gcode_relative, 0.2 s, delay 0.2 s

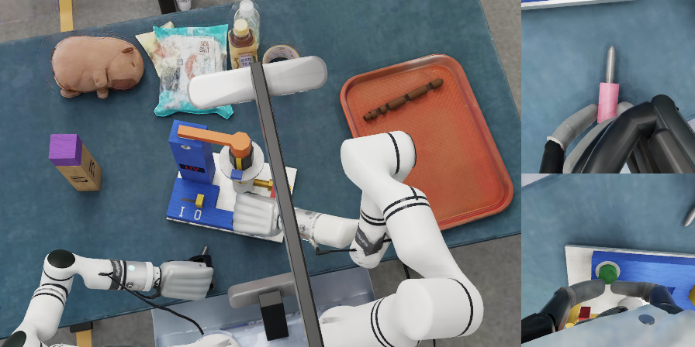R 289 -22 60, 13 -4 -99, 33 94 1, 5, tips 4 100 114, -12 108 146, -14 79 83, -30 81 74, -49 81 77. L 221 128 15, 23 -13 -96, -48 -88 0, 17, tips 3 94 119, 26 112 142, 27 71 84, 38 79 72, 51 86 60. Camera -53 46 1417, 31 -7 -95, -22 -98 0

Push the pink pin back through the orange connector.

T1 G91 G1 X0.0 Y0.0 Z0.0 A0.0 B0.0 C0.0 S4.6
T2 G91 G1 X1.8 Y-0.1 Z26.7 A0.0 B0.0 C0.0 S0.0
